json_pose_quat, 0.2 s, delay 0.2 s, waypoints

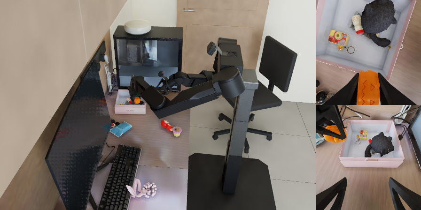R 405 -185 126, 81 11 -57, 14 -99 0, 70. L 530 -94 116, 14 -33 -93, -91 -41 0, 30. Camera 169 1561 1217, 11 -82 -56, -99 -13 0
{"right": {"position": [0.405, -0.185, 0.126], "rotation": [0.033, -0.885, -0.061, -0.460], "gripper": 0.070}, "left": {"position": [0.530, -0.094, 0.116], "rotation": [0.100, 0.825, -0.535, 0.151], "gripper": 0.030}}

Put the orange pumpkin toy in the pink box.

{"right": {"position": [0.405, -0.185, 0.125], "rotation": [0.033, -0.886, -0.063, -0.459], "gripper": 0.071}, "left": {"position": [0.547, -0.133, 0.077], "rotation": [0.098, 0.799, -0.579, 0.129], "gripper": 0.000}}
